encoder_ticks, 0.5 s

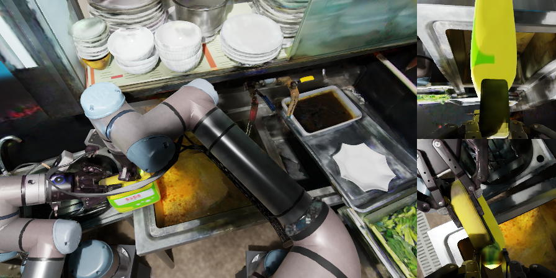R joints 140 -89 74 -76 -91 147, 216 151 441, 1 -1 -100, 99 -11 1, 29. L joints 91 -149 139 -118 -148 48, 189 216 415, 33 -85 -41, 93 37 0, 30. Camera -88 -48 1087, 55 0 -83, 4 -100 3
3641,1038,2887,1188,1016,3722,29,3079,353,3634,700,364,2596,30

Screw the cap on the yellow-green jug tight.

3641,1038,2887,1188,1016,3716,69,3079,353,3634,700,363,2596,0
